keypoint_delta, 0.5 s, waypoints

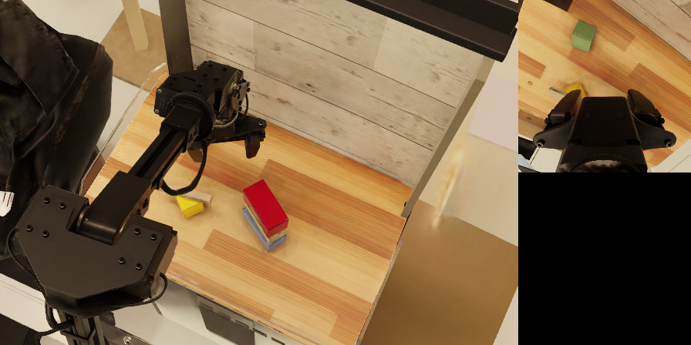R -42 790 360, 0 100 1, 99 0 12, 51. Camera 886, 0 92 38, 100 0 0

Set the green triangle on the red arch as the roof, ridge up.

R462536551495499518504500481
